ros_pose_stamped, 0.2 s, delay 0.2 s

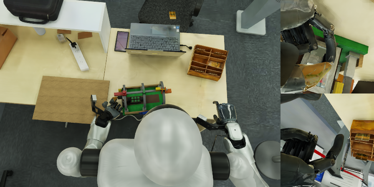R 289 -341 189, 42 5 -91, 90 11 42, 59, tips 24 99 131, 18 162 138, 2 107 74, -19 110 78, -39 109 74. L 392 205 63, 82 -53 23, -11 25 96, 2, tips 56 -120 108, 53 -130 124, 28 -105 67, 7 -114 72, -12 -119 68. Camera -21 46 1323, 33 1 -94, 3 -100 0
right_pose: {position: {x: 0.2889, y: -0.3409, z: 0.1889}, orientation: {x: 0.648, y: 0.730, z: 0.162, w: 0.143}}
right_gripper: {position: 0.0585}
right_thumb: {thumb_x: 0.0242, thumb_y: 0.0985, thumb_z: 0.1311}
right_index: {index_x: 0.0185, index_y: 0.1625, index_z: 0.1376}
right_middle: {middle_x: 0.0020, middle_y: 0.1072, middle_z: 0.0741}
right_ring: {ring_x: -0.0195, ring_y: 0.1101, ring_z: 0.0776}
right_little: {little_x: -0.0395, little_y: 0.1087, little_z: 0.0743}
left_pose: {position: {x: 0.3924, y: 0.2051, z: 0.0635}, orientation: {x: 0.521, y: 0.338, z: 0.322, w: 0.715}}
left_gripper: {position: 0.0021}
left_thumb: {thumb_x: 0.0558, thumb_y: -0.1204, thumb_z: 0.1076}
left_index: {index_x: 0.0534, index_y: -0.1302, index_z: 0.1244}
left_middle: {middle_x: 0.0283, middle_y: -0.1049, middle_z: 0.0674}
left_ring: {ring_x: 0.0072, ring_y: -0.1140, ring_z: 0.0718}
left_little: {little_x: -0.0125, little_y: -0.1192, little_z: 0.0679}

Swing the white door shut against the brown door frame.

right_pose: {position: {x: 0.2889, y: -0.3409, z: 0.1890}, orientation: {x: 0.648, y: 0.730, z: 0.163, w: 0.143}}
right_gripper: {position: 0.0599}
right_thumb: {thumb_x: 0.0243, thumb_y: 0.0991, thumb_z: 0.1308}
right_index: {index_x: 0.0185, index_y: 0.1620, index_z: 0.1376}
left_pose: {position: {x: 0.3850, y: 0.2159, z: 0.0717}, orientation: {x: 0.523, y: 0.333, z: 0.321, w: 0.716}}
left_gripper: {position: 0.0062}
